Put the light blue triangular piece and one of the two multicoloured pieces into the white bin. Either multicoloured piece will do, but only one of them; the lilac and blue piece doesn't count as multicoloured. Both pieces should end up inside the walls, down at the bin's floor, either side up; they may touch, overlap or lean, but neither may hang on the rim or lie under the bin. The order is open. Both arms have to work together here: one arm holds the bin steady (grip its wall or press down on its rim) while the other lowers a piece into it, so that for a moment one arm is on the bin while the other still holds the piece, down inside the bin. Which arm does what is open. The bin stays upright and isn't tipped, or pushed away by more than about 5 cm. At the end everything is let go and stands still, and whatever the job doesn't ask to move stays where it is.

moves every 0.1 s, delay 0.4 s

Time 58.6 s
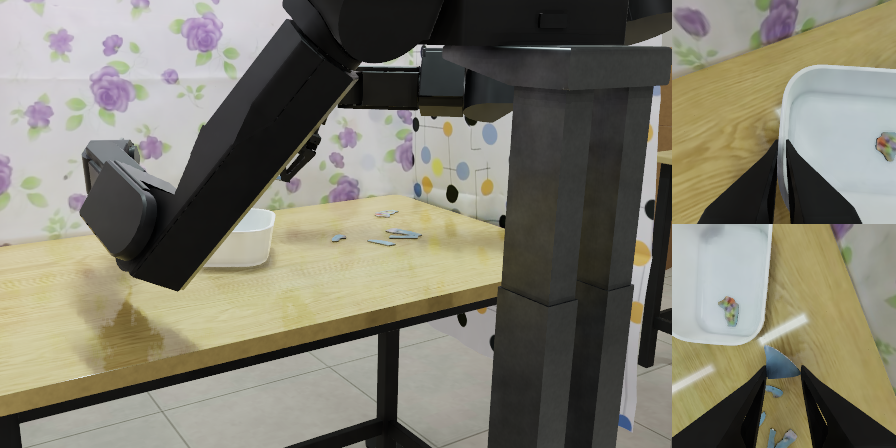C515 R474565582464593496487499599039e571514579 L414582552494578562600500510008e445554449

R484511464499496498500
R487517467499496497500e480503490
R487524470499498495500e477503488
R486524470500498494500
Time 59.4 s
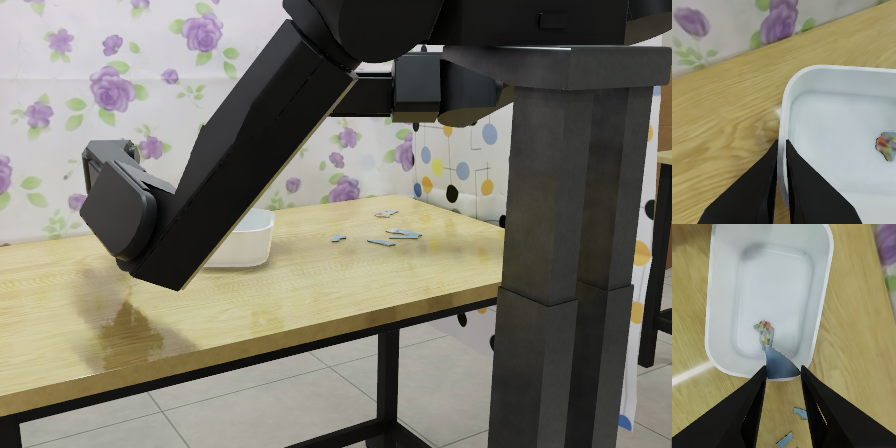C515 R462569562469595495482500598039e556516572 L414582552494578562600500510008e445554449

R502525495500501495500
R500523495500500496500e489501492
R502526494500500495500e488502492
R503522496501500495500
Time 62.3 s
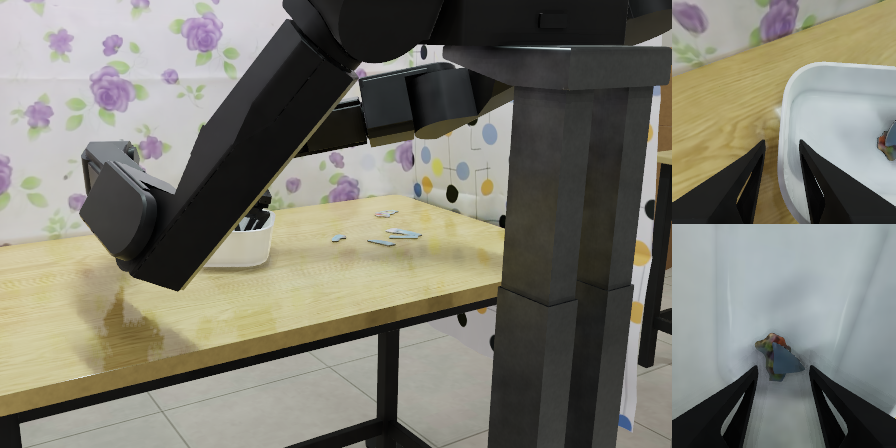C515 R460590557483598496481501598059e544519564 L414582551494579561599500510038e446554449

R501452498498498510500 L501471501508500501500
R505442508499500512500 L499467499508500501500
R511443513500500511500 L499469498507500501500
R514448508499499510500 L498471498507500502500
R509467503500499507500 L500481499505500501500
R503481503501499504500 L500492498
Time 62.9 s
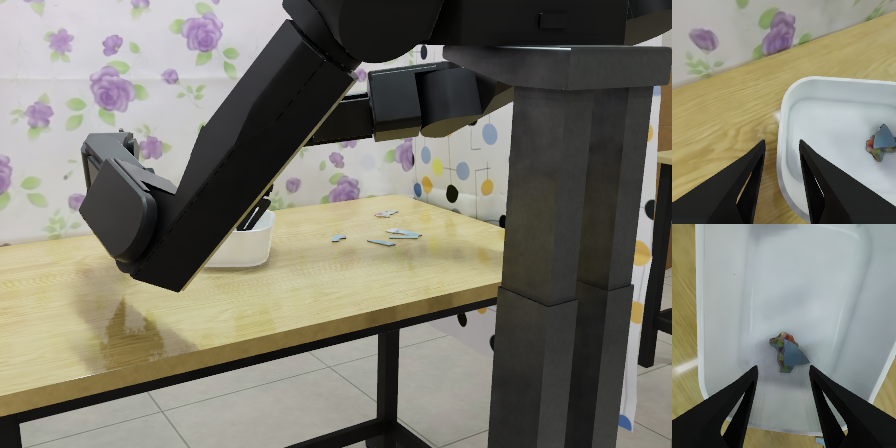C515 R461579556475597494482501598059e550518568 L414575552494574567600499510038e446554448

R499489503 L501497499
R499489504 L501498499
R499489504 L500497499
R499489504 L500497499
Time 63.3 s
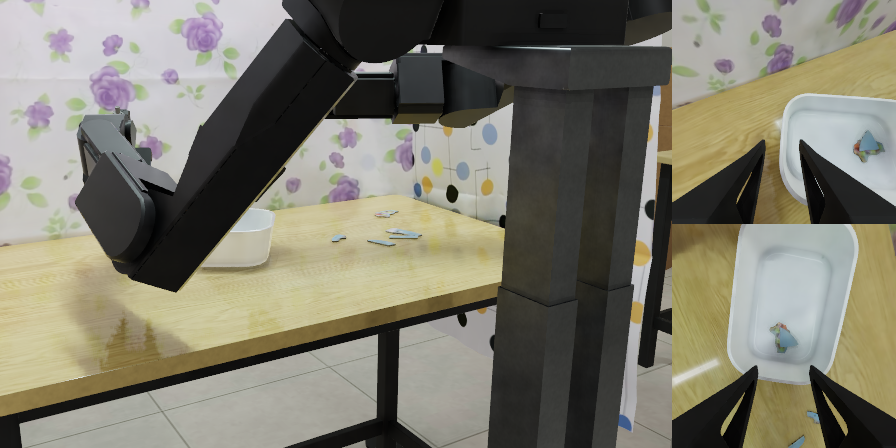C515 R465568557468594493481501598059e558516574 L414568552493570571599500510038e445554447

R499491504 L500498499
R500495504
R501498503
R501499502
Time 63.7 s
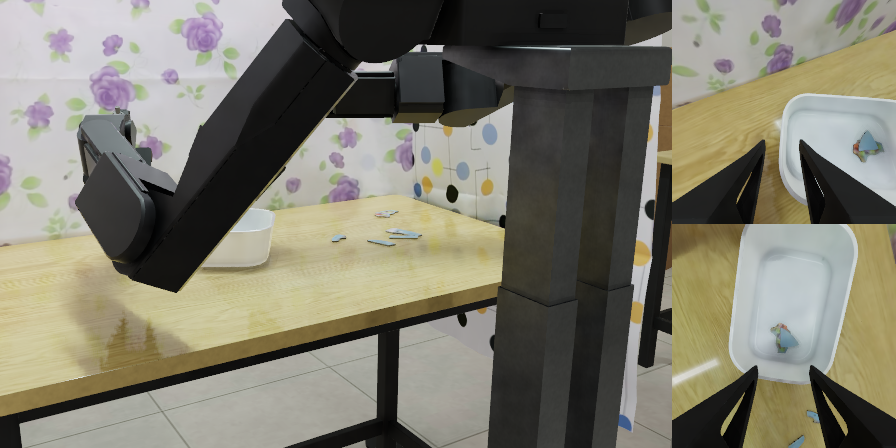C515 R464567557467594493481500598059e558515574 L414568552493570571600499510038e445554447

hold
hold
hold
hold
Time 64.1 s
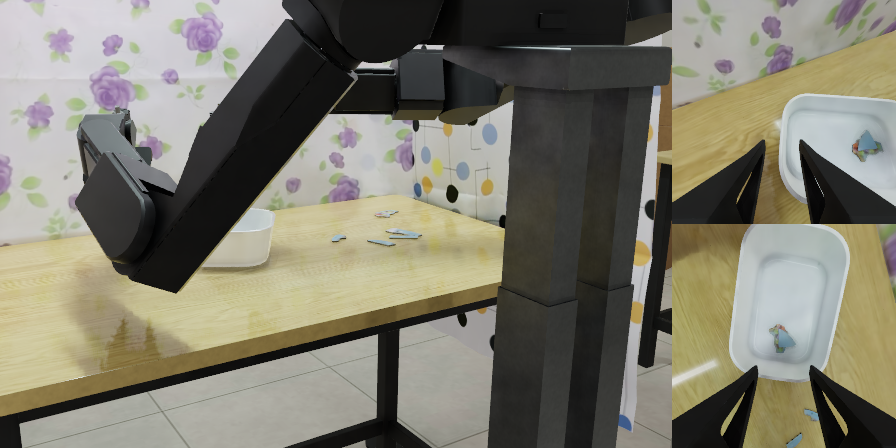C515 R464566558466594494481500598059e558515574 L414568552493570572600499510038e445554447

hold
hold
hold
hold
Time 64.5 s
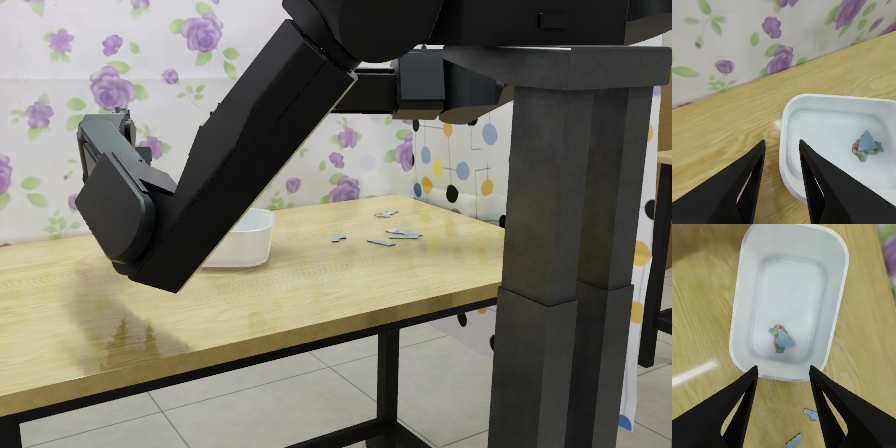C515 R464566558466594494481500598059e558514574 L414568552493569572600499510038e445554447

hold
hold
hold
hold
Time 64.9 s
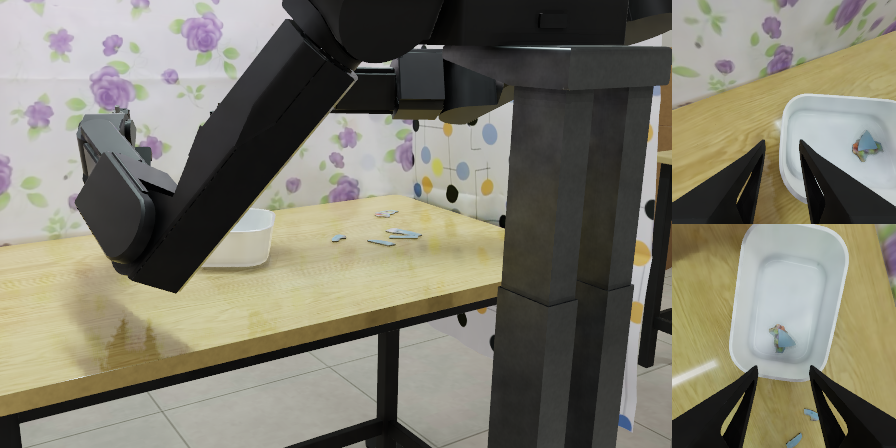C515 R464566558466594494481500598059e558514574 L414568552493569572600499510038e445554447

hold
hold
hold
hold
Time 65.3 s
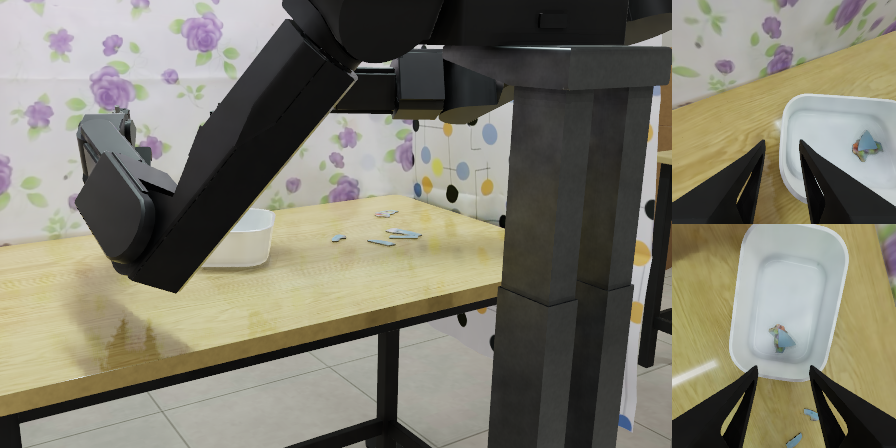C515 R464566558466594494481500598059e558514574 L414568552493569572600499510038e445554447

done
